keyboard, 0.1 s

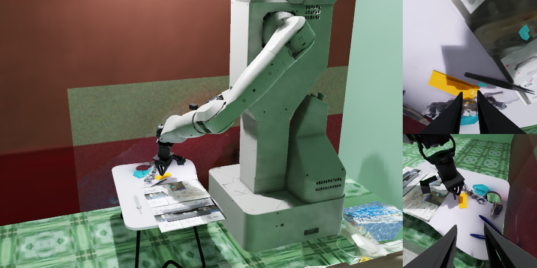R -62 746 2083, -66 50 -55, -64 0 77, 39. L -182 889 1910, -10 99 9, -36 4 -93, 21. Camera 926, 0 34 94, 100 0 0

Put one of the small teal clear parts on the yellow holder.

L> s3 e5 j1 z6
